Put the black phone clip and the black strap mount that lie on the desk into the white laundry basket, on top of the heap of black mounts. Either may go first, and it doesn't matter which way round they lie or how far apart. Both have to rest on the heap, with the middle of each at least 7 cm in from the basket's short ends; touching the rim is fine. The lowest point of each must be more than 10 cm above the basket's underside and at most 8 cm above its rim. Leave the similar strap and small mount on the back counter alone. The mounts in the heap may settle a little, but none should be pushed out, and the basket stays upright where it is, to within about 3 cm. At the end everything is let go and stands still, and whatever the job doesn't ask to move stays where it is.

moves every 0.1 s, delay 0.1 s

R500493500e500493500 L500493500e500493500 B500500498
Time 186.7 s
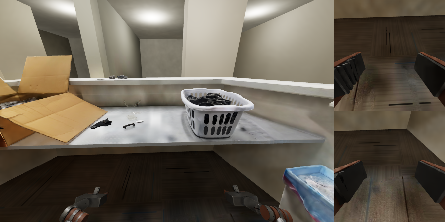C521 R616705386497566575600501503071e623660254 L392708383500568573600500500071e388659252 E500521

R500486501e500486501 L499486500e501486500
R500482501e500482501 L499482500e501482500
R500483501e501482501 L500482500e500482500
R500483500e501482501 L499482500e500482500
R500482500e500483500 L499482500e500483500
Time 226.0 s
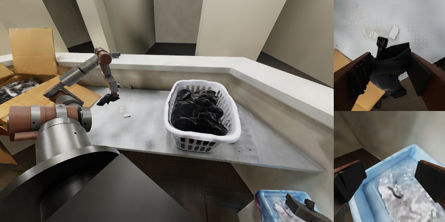C541 R678693285543566561581501442071e604648175 L411610426491599512561515422045e364568374 E536541

L555474494500495501490
L556473494501495501490
L555473494501494501490
L555474493500494501490
L556476492500494501490
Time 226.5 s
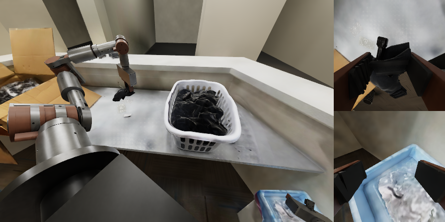C541 R678693284543566561581501442071e604648175 L442596423490599511570515430045e381537384 E536541

L558479491500494501490
L557483489500494501490
L558486487501494501490
L559488486501494501490
L560492484500494501490
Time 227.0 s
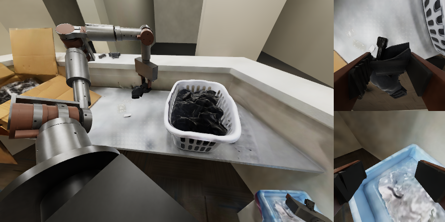C541 R678693284543566561581501442071e604648175 L474587416488599509578515440045e409513386 E536541

L560496483500494501490
L559498482501495500490
L559498482501495500490
L559498482500497501490
L560498481500499501490
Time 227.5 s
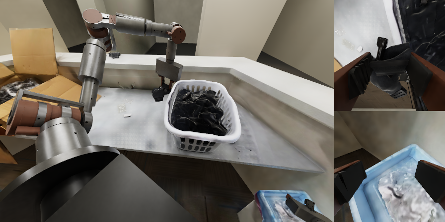C541 R678693284543566561581501441071e604648175 L506585407487599509584515448045e441505380 E536541

L558500482
L555502483
L549510485
L543516485
L531522490
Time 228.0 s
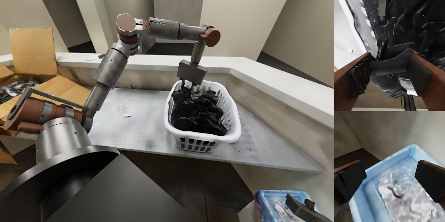C541 R678693284543566561581501441071e604648174 L534588399487599509585515449045e468510372 E537541

L522527493
L511526496
L504525498
L501519500
L499514500
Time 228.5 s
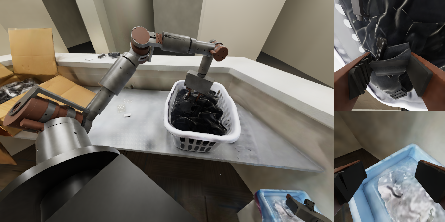C541 R678693284543566561581501441071e604648175 L541601396487599508584515448045e477517370 E537541

L499507500
L500502500
hold
hold
hold
L500501500
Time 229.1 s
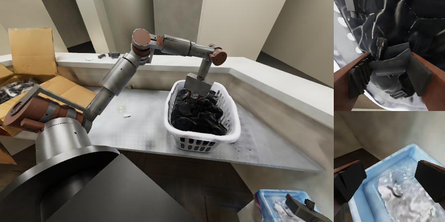C541 R678693284543566561581501441071e604648175 L541603396487599508584515448045e477518370 E537541

L500502499
L500502499
L500502500
L500502500
L499502500
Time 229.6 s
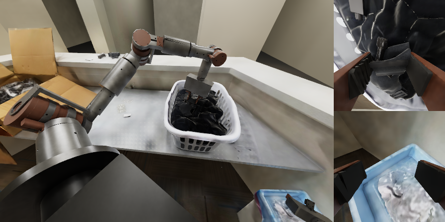C541 R678693284543566561581501441071e604648175 L541604396487599508584515448045e477519371 E537541

L499502500
L500502500
L500502501
L500502500
L500502500
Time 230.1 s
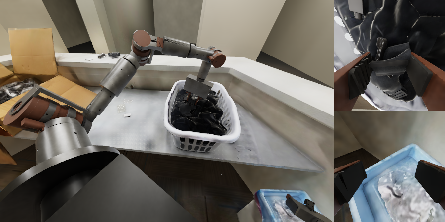C541 R678693284543566561581501441071e604648175 L541605396487599508584515448045e477519371 E537541

L500502500
L500502500
L500502500
L500502500
L500502500
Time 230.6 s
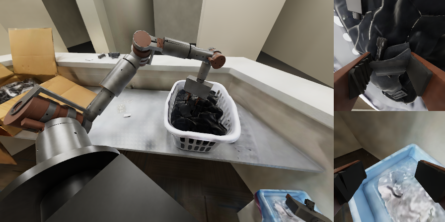C541 R678693284543566561581501441071e604648175 L541607396487599508584515448045e477519371 E537541

L500502500
L500500500
L500500500
L500500500
L500498499
L500498499
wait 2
L500499500500500500525
L500499500500500500525
L500500500500500500519
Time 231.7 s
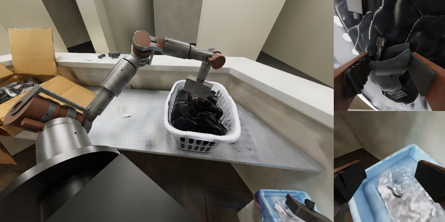C541 R678693284543566561581501441071e604648175 L541607396487599509584515448070e477519371 E537541

hold
hold
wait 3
L501491499
L502483499
L504474498
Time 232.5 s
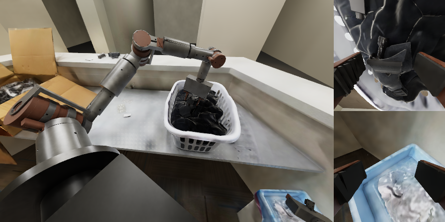C541 R678693284543566561581501441071e604648175 L541603396487599509584516449070e478518370 E537541

L505468497
L505467498
L505469498
L504473498
L504476498
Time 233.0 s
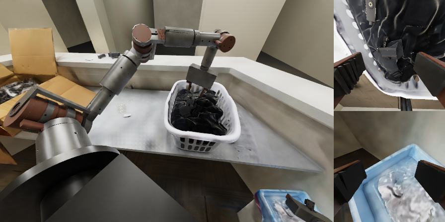C541 R678693284543566561581502441071e604648175 L543587395487599509584516449070e479514366 E537541

L503487498
L501497499
hold
hold
hold
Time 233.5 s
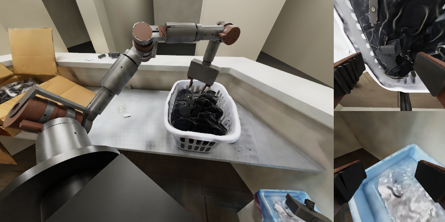C541 R678693284543566561581502441071e604648175 L543583395487599509584516449070e480513364 E537541

hold
hold
hold
hold
hold
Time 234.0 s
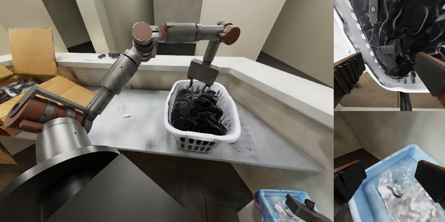C541 R678693284543566561581502441071e604648175 L543583395487599509584516449070e480513364 E537541

hold
hold
hold
hold
hold
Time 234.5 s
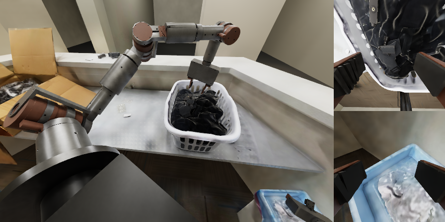C541 R678693284543566561581502441071e604648175 L543583395487599509584516449070e480513364 E537541

done
